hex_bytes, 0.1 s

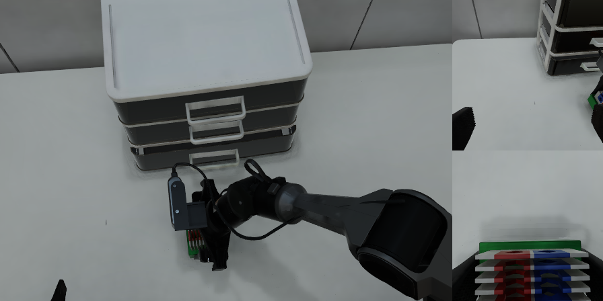R -53 901 211, -42 91 -6, -14 1 99, 78. L -276 669 80, 2 50 87, 100 -4 0, 99. Camera 950, 0 92 39, 100 0 0

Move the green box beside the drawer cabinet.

7FC7FE80080080080052D800800800800800800000
